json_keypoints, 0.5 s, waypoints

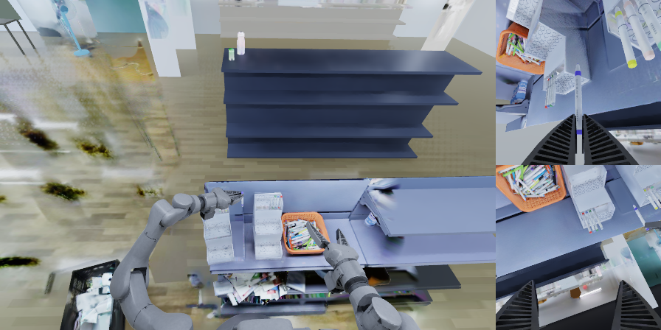R 347 -260 547, 93 3 -36, 10 94 32, 119. L 600 43 429, 53 -68 -51, 80 61 1, 9. Camera -58 57 1309, 70 -5 -71, -5 -100 2
{"right": {"points": [235.4, -263.4, 589.6, 340.8, -325.4, 524.5, 354.0, -194.8, 568.9]}, "left": {"points": [537.2, 125.4, 489.6, 611.7, 51.9, 429.1, 589.0, 34.6, 428.8]}}

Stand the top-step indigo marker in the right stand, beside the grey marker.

{"left": {"points": [568.4, -6.9, 482.9, 636.1, -86.6, 423.0, 616.8, -99.6, 423.0]}}
